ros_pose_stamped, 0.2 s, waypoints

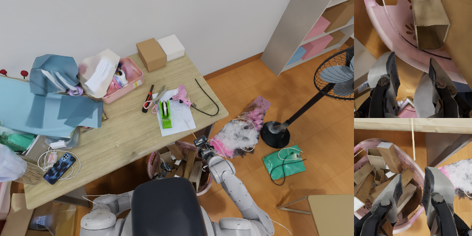R 427 -162 818, 72 29 -62, 46 -88 13, 25. L 302 104 507, 43 23 -87, -34 -85 -39, 41. Camera 48 -29 1874, 47 1 -89, 3 -100 0
right_pose: {position: {x: 0.4271, y: -0.1615, z: 0.8177}, orientation: {x: -0.867, y: -0.245, z: -0.431, w: 0.047}}
right_gripper: {position: 0.0254}
left_pose: {position: {x: 0.3023, y: 0.1041, z: 0.5074}, orientation: {x: -0.944, y: 0.213, z: -0.189, w: 0.166}}
left_gripper: {position: 0.0409}

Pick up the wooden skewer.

right_pose: {position: {x: 0.4342, y: -0.1589, z: 0.8120}, orientation: {x: -0.865, y: -0.252, z: -0.431, w: 0.050}}
right_gripper: {position: 0.0246}
left_pose: {position: {x: 0.3080, y: 0.1038, z: 0.4975}, orientation: {x: -0.945, y: 0.204, z: -0.193, w: 0.165}}
left_gripper: {position: 0.0305}
